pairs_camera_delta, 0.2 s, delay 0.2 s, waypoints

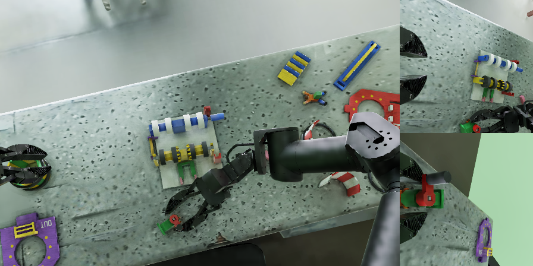R -64 225 963, -74 63 23, -58 -77 25, 42. L -352 67 827, 52 4 85, 41 86 -29, 26. Camera 1018, 0 -31 -95

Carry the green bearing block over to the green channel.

R: position x=+0 y=+0 z=+1 rotation rx=+0.0 ry=+0.1 rz=-0.1 grip=-42 | L: position x=+1 y=+1 z=+0 rotation rx=+0.2 ry=-0.1 rz=+0.0 grip=+1
